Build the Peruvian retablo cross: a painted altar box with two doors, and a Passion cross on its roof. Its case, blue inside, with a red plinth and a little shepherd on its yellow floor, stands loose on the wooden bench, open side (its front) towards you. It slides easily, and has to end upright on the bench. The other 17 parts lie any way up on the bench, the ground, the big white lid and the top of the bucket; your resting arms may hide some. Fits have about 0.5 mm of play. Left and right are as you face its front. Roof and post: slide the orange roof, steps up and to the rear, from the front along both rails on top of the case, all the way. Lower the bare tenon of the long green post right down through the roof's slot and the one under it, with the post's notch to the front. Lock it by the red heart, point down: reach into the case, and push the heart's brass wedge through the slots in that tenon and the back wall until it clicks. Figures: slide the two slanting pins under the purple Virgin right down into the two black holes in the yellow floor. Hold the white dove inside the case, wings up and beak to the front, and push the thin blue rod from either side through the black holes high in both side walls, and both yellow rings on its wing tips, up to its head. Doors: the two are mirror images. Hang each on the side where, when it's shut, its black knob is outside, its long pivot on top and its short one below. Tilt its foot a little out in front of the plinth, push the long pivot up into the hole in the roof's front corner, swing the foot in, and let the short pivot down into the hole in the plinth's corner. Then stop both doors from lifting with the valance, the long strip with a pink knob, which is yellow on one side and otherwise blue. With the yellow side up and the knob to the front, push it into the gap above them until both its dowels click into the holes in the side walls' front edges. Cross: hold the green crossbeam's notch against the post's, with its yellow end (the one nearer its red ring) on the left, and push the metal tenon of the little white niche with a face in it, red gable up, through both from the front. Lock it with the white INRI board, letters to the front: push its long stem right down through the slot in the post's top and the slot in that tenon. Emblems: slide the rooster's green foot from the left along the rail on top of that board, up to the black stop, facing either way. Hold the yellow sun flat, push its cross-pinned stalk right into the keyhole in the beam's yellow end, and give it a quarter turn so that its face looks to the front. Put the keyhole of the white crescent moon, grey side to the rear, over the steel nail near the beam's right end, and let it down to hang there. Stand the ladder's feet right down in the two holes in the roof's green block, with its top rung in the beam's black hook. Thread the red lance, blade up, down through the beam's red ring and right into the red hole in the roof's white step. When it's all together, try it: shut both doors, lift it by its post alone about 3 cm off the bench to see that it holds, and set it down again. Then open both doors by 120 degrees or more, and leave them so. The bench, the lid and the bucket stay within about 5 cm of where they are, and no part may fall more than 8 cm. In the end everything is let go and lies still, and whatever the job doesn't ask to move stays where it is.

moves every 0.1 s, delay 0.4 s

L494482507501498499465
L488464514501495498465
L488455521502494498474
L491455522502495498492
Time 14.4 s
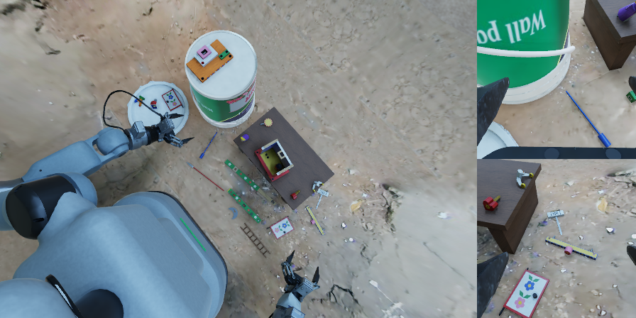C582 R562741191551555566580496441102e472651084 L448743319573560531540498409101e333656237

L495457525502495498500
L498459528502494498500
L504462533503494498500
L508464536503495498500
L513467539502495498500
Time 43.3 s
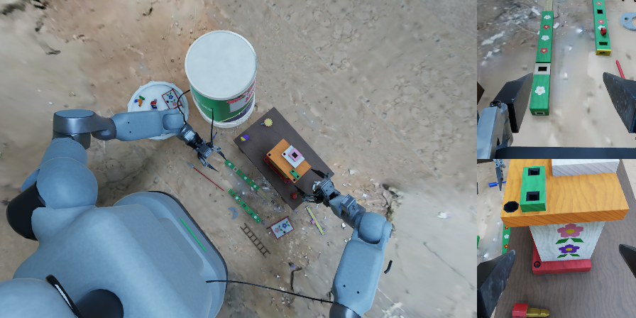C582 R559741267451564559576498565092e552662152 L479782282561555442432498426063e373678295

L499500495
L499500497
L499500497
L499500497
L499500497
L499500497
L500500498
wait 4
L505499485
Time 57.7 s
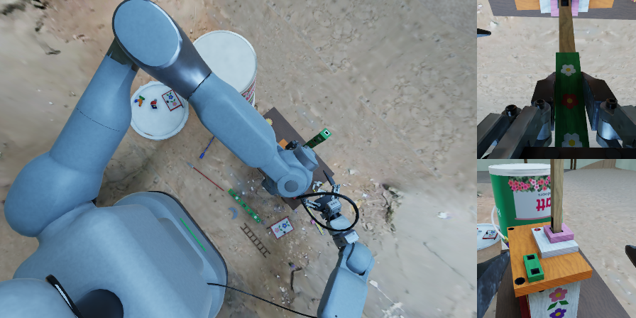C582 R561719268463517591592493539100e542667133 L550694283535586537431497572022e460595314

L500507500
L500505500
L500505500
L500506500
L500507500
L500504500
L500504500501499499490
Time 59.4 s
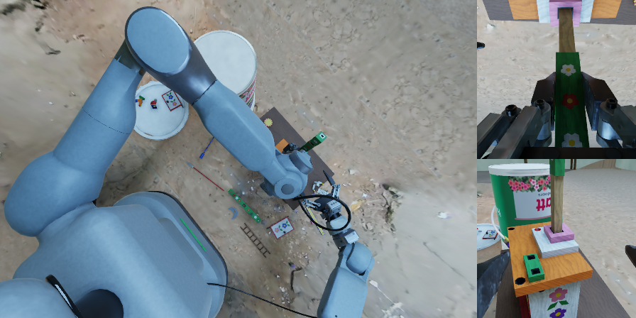C582 R561719268463517591592493539100e542667133 L550701283535586538430497571022e462598314

L500506500
L500507500
L500506500
L500506500e499509502
L500506500e499510503
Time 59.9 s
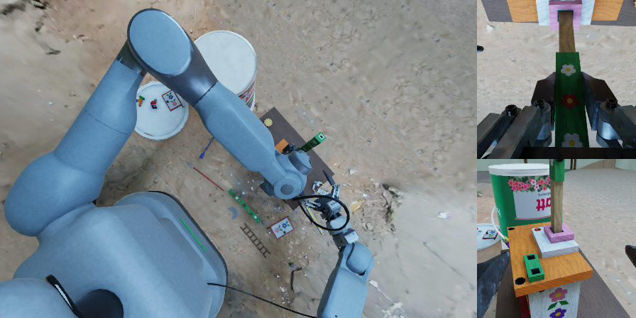C582 R561719268463517591592493539100e542667133 L550703283535585538430497571022e462599314

L500506500
L500504501
L500504501
L500506501
L500507500
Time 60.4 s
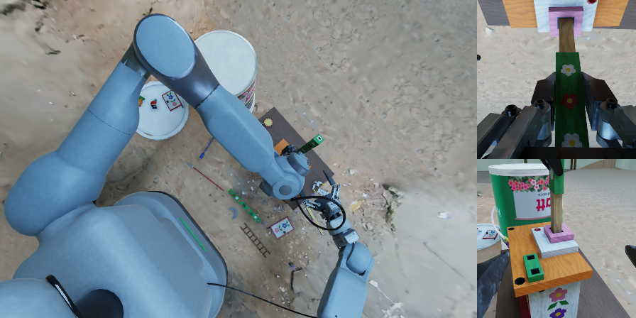C582 R561719268463517591592493539100e542667133 L550707283535585538430496572022e463602314

L500505500
L500505500
L500506500
L500507500e499511502
L500505500e498510503
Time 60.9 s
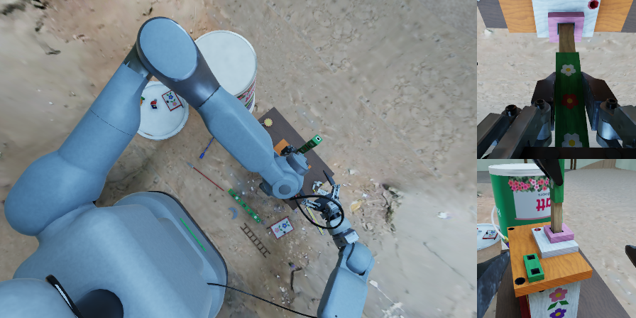C582 R561719268463517591592493539100e542667133 L550709283535585538430497571022e463605314

L500505500
L500505501
L500506501
L500505500
L500505500
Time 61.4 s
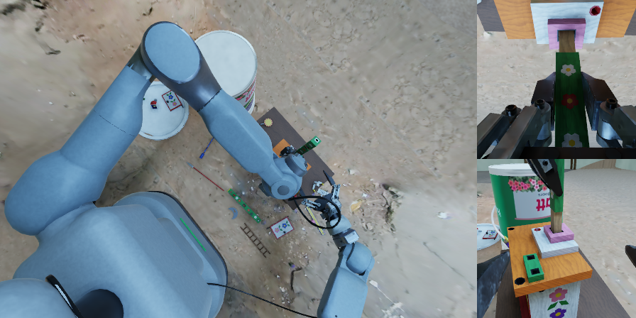C582 R561719268463517591592493539100e542667133 L550713283535585538430496572022e464608314

L500506500
L500507500
L500506500e498510502
L500505500e498511502
L500505500
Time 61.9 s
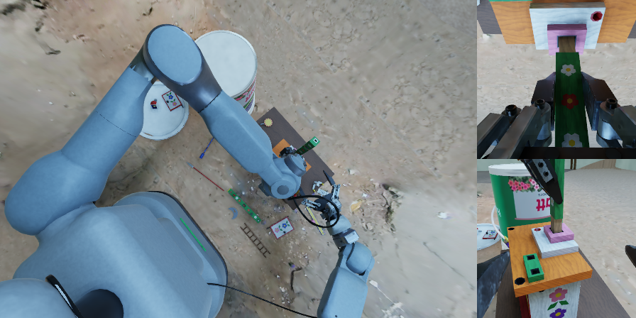C582 R561719268463517591592493539100e542667133 L550715283535585538430497571022e464610314

L500506500
L500505500
L500503500
L500502500
L500502500
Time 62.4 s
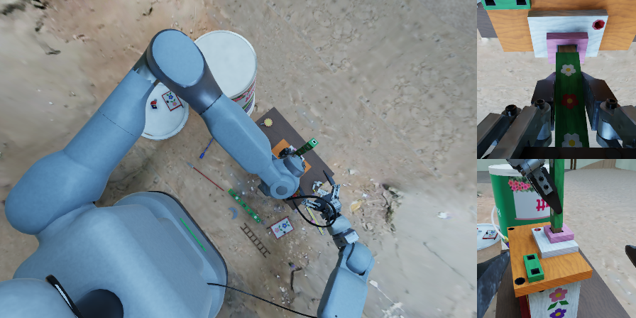C582 R561719268463517591592493539100e542667133 L550718283535585538430497571022e464613314

L500502500
L500502500e498507502
L500502500e498508502
hold
L500500500
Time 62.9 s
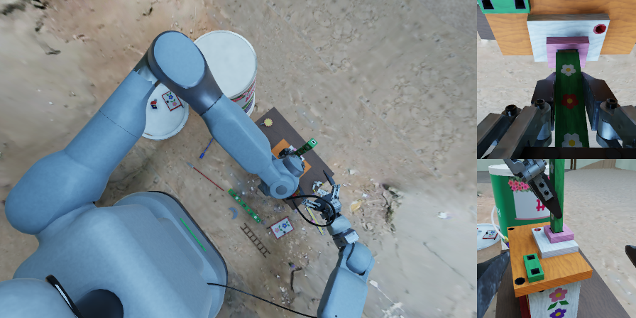C582 R561719268463517591592493539100e542667133 L550720283535585538430497571022e464614314

hold
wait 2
R500500500500500500461 L500500500500500500514
R500500500500500500461 L500500500500500500513
R500500500500500500471 L500500500500500500511
R500500500500500500490
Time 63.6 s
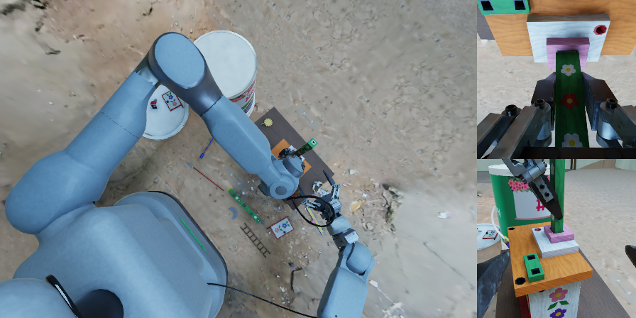C582 R561719268463517591592493539100e542667133 L550720283535585539430496571022e464616315

hold
hold
hold
hold
R505500488499508501500 L499497499
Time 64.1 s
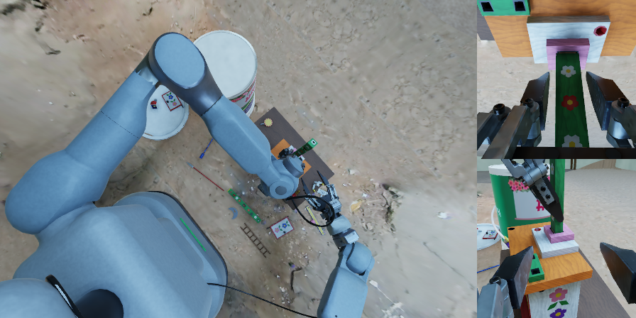C582 R561719268463517591592493539062e542666132 L550720283535585538430496571033e464616315

R510500475498516502500 L498494498
R507503468496518503500 L496491496
R503502472497517503500 L494489496
R501502474497517502500 L494487495
R500505475497517502500 L494486495
R497507478497517503500 L493485494
R496509480497517503500 L492484493
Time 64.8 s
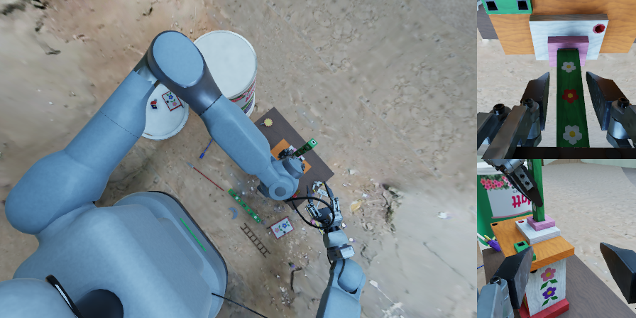C582 R567719257488519597599497513062e538659117 L549717281535585539430496572033e463614315

R494512483497517503500 L492482492
R492515486497518502500e486501488 L492480492
R488519489497518502500e484510492 L491478492e498478499
R486521492498518503500 L490477491e498474497
R484524496498517503500 L494486495
